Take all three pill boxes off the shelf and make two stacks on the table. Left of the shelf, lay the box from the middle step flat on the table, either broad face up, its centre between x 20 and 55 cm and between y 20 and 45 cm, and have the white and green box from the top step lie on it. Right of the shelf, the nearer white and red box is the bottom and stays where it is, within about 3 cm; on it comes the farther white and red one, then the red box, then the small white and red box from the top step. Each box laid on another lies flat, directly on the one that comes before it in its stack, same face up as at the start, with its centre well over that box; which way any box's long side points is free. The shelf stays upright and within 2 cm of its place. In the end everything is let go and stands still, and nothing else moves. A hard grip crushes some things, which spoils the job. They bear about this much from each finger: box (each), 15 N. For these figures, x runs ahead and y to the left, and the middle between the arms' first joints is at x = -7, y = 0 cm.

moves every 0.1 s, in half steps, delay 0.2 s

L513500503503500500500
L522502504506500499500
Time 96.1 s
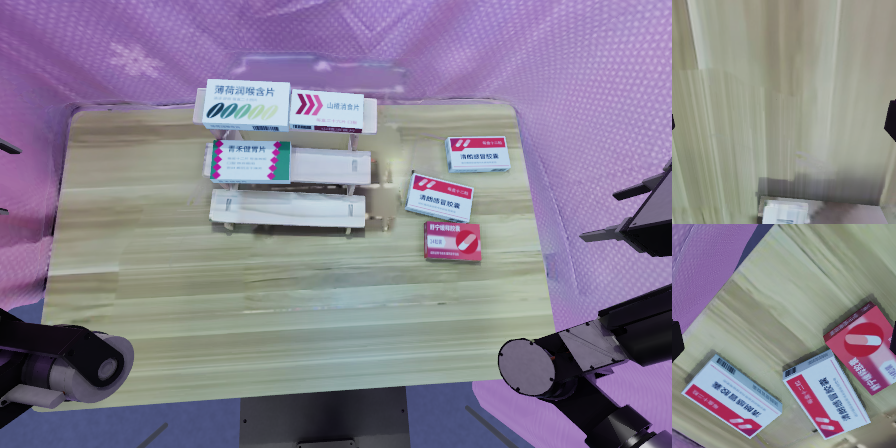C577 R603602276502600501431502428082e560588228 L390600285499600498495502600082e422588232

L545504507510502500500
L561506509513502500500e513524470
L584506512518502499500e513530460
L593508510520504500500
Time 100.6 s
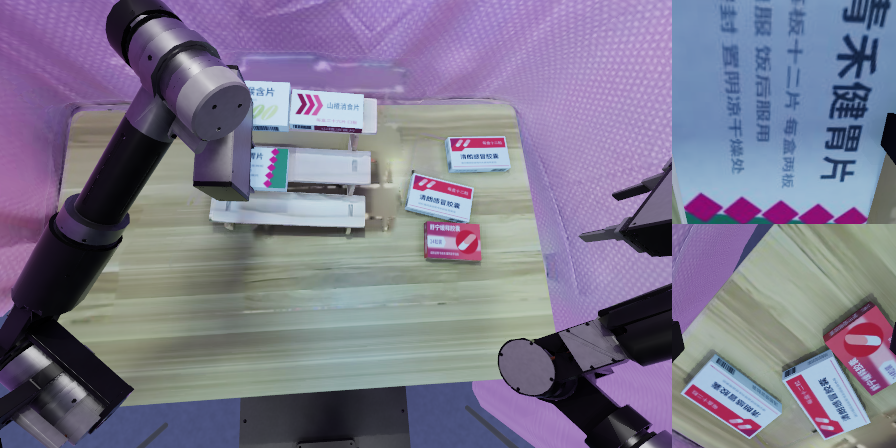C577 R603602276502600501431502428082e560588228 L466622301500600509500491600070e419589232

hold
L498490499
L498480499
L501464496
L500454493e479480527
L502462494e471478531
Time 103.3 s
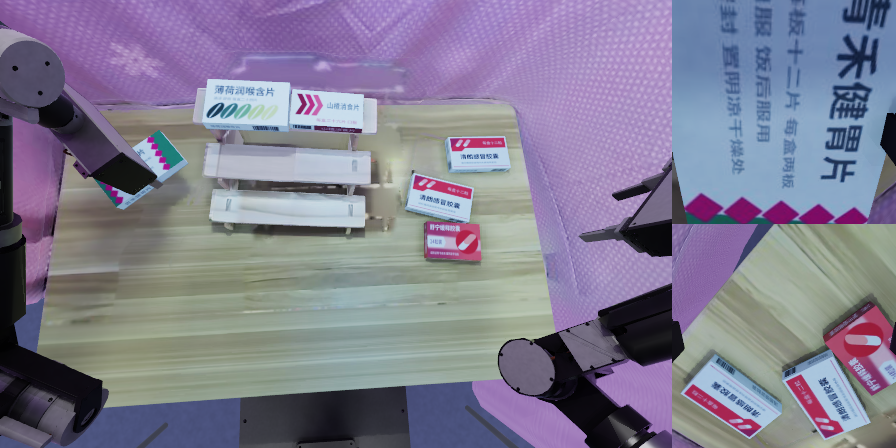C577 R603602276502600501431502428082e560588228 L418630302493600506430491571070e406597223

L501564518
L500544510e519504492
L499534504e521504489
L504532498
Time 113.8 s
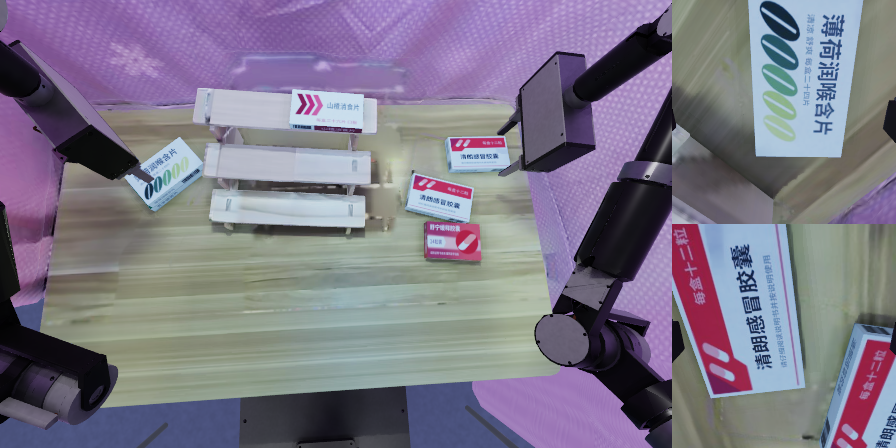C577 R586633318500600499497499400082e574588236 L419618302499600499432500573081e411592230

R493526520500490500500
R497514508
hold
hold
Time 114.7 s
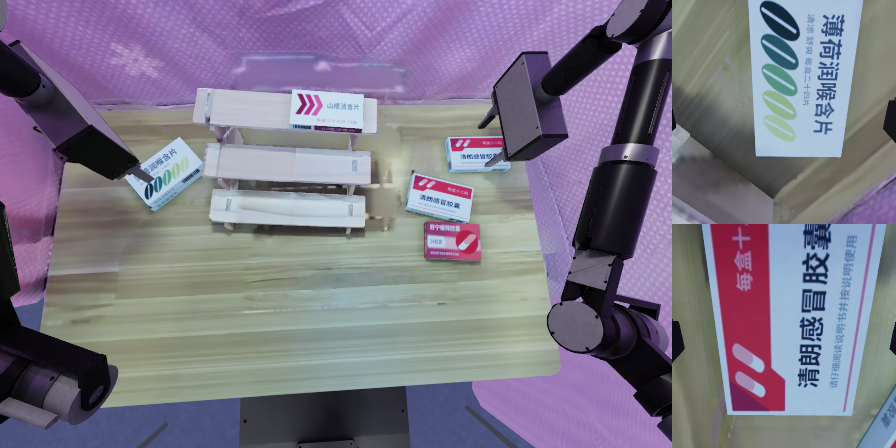C577 R585640324500600500506500400082e576587238 L419618302499600499432500573081e411592230

R501532498
R501526498
R500514500499500502491
R498504499499500502491
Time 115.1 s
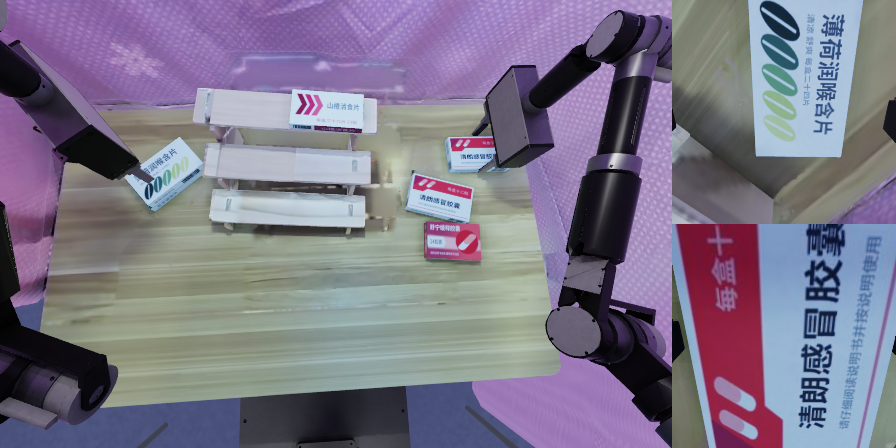C577 R585647324500600500505500400082e577588237 L419618302499600499432500573081e411592230

hold
hold
hold
hold
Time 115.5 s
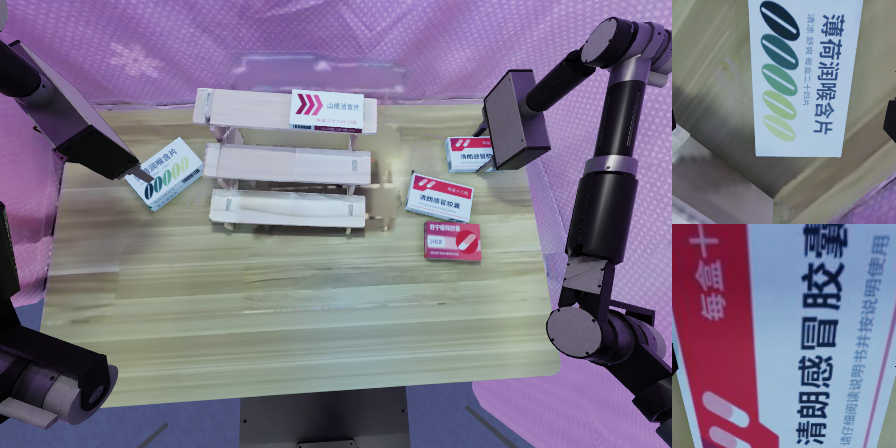C577 R585648323499600499505499400074e577588237 L419618302499600499432500573081e411592230

R502488501
R500476503
R499462502
R497454500e508496509
R499462502e511498509
R504472501
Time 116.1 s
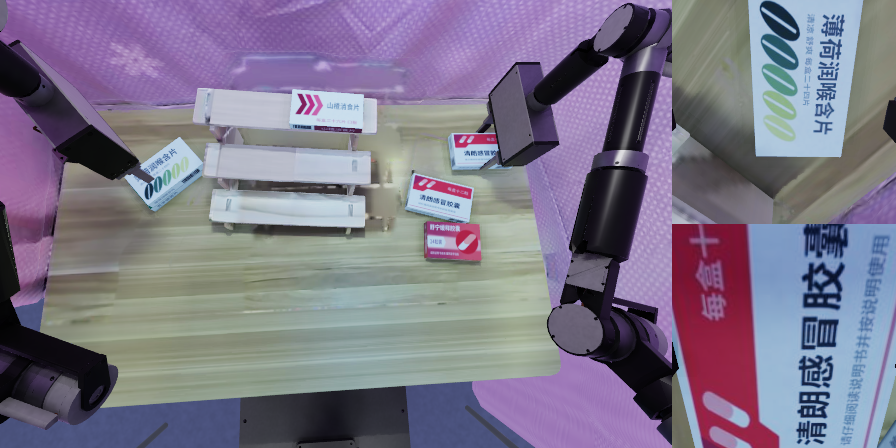C577 R584641323498600499505499400074e577587238 L419618302499600499432500573081e411592230

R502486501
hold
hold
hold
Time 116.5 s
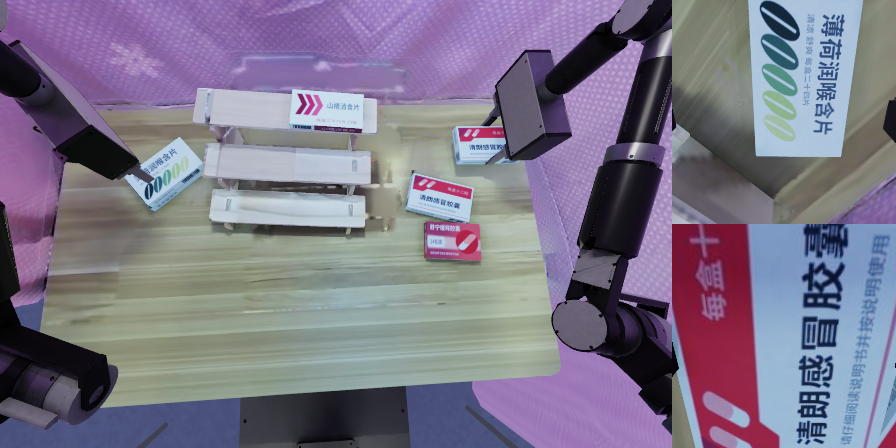C577 R584638324499600499505499400074e578587239 L419618302499600499432500573081e411592230

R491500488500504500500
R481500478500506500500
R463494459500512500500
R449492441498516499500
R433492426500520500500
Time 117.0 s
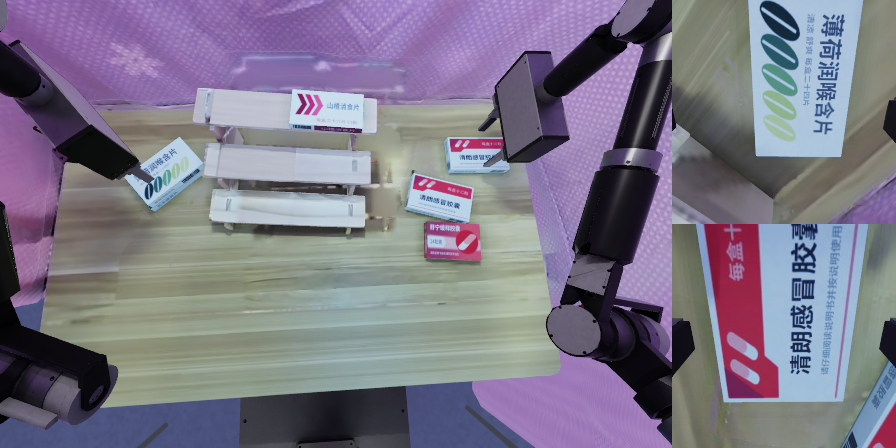C577 R581636319499600500499500400074e574589235 L419618302499600499432500573081e411592230

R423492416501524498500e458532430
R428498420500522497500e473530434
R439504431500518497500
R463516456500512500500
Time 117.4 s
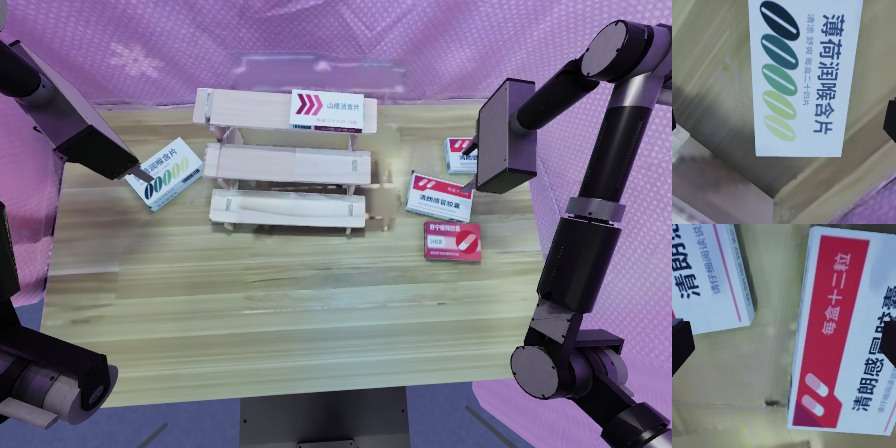C577 R567635303500600499483500402074e566594223 L419618302499600499432500573081e411592230

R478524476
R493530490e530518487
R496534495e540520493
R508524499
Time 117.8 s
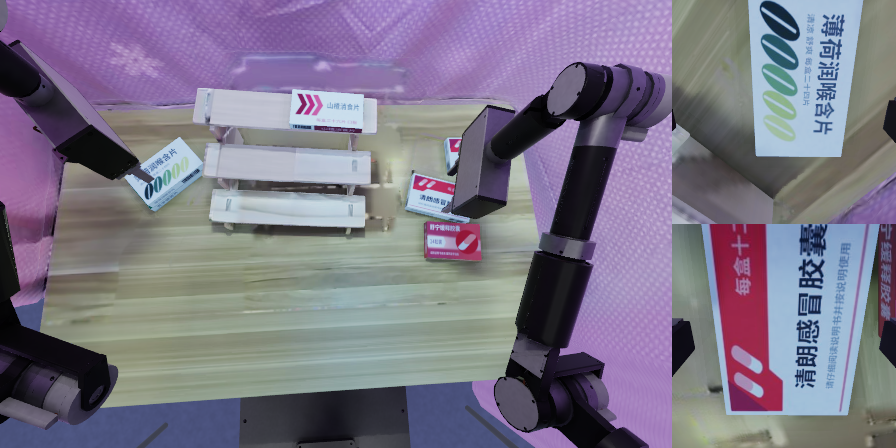C577 R560639297500600499478499403074e564597216 L419618302499600499432500573081e411592230

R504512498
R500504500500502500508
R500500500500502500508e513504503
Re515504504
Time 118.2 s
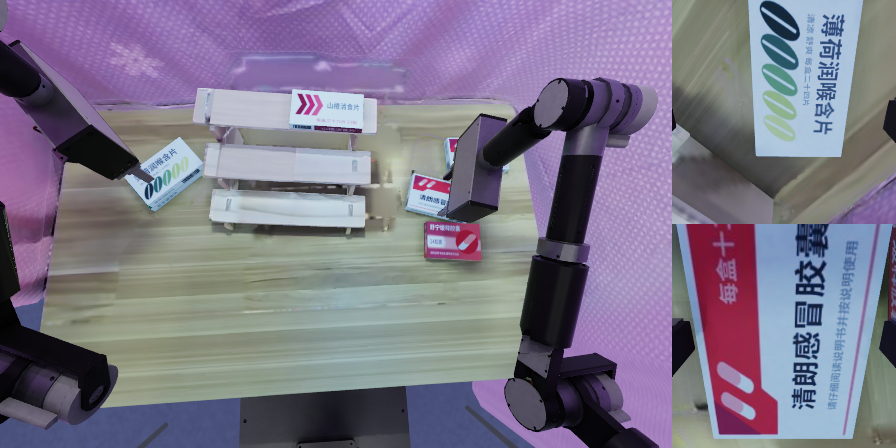C577 R561642297501600499477499403079e568599215 L419618302499600499432500573081e411592230

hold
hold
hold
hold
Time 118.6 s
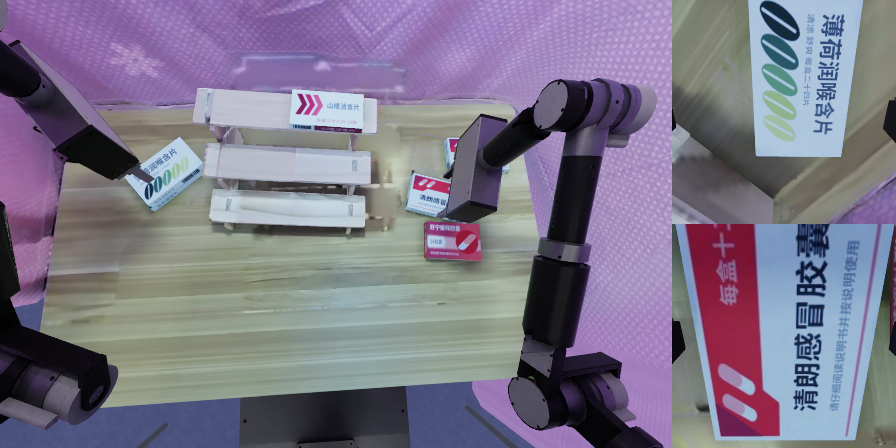C577 R561642297501600499477500403081e569600216 L419618302499600499432500573081e411592230

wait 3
R500482500
R500466503
R506458509
R509456514500496500500e526492532
R532468540502488501500e545488550
R557480564503482500500
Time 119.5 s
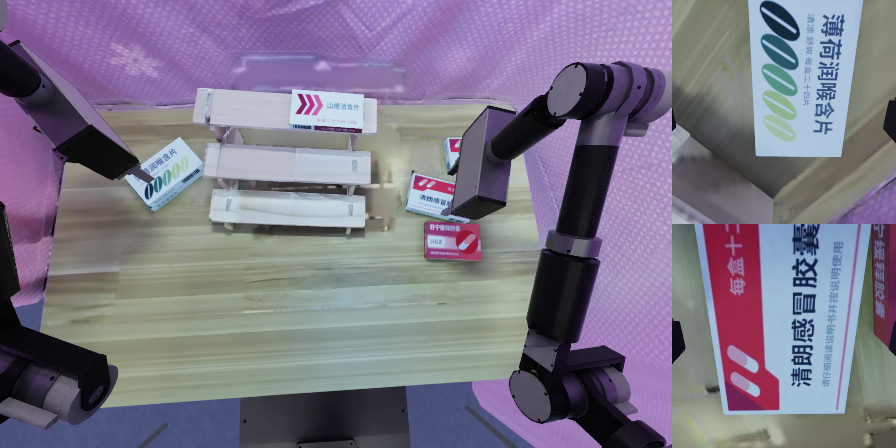C577 R562635297500600498478499402081e572598221 L419618302499600499432500573081e411592230

R570492579500480500500
R577500587500478500500
R574508581500480500500
R563516569500482500500
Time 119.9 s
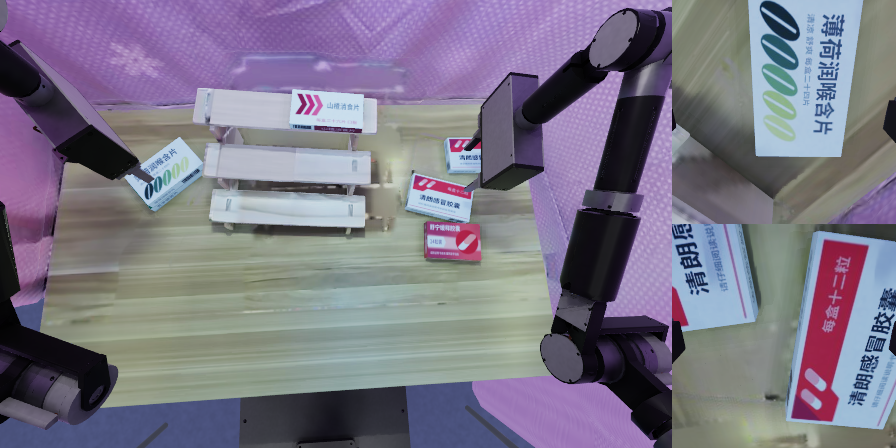C577 R575633313500600499493499400081e581594232 L419618302499600499432500573081e411592230

R540522543500488500500
R521524521
R507512508
R502502501
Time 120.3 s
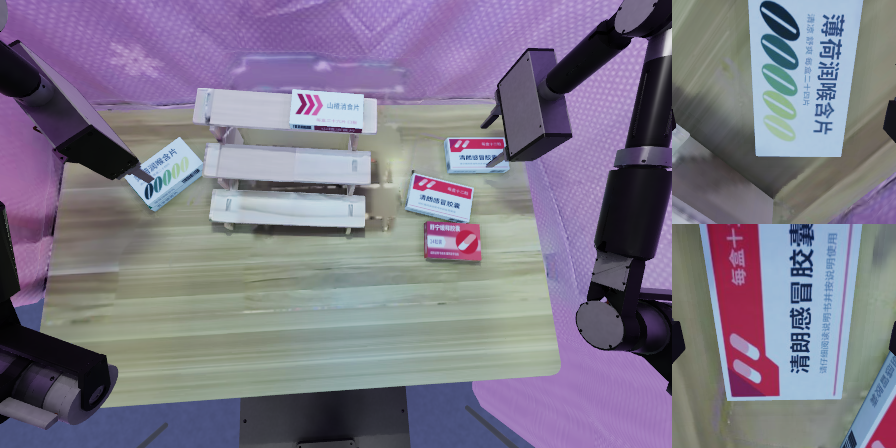C577 R584637323500600499502499400081e588589239 L419618302499600499432500573081e411592230

hold
hold
R501514498
R502528497
R501538496
